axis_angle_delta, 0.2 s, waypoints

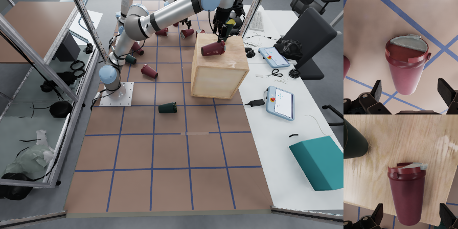R 718 -295 450, 4 0 -100, 13 -99 1, 89. L 616 403 113, 24 20 -95, -61 79 1, 88. Camera 422 -1121 993, 2 48 -87, 100 -2 1

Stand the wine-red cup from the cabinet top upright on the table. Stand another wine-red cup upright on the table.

right position: 0.2 0.3 -2.3; rotation: -0.05 0.50 0.86 1.5
left position: 0.6 0.5 -2.1; gripper: 8.9
